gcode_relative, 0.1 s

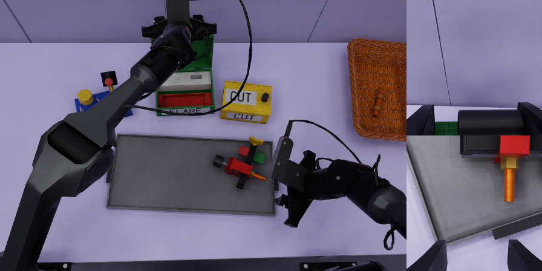R 193 -212 76, 12 29 -95, 93 -36 1, 45. L 576 22 177, 78 5 -63, 7 -100 0, 59. Camera -4 -6 855, 39 -4 -92, -1 -100 4

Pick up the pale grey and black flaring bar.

T1 G91 G1 X13.3 Y2.6 Z4.3 A0.0 B0.0 C0.0 S45.7
T2 G91 G1 X-7.3 Y0.9 Z4.0 A0.0 B0.0 C0.0 S60.3
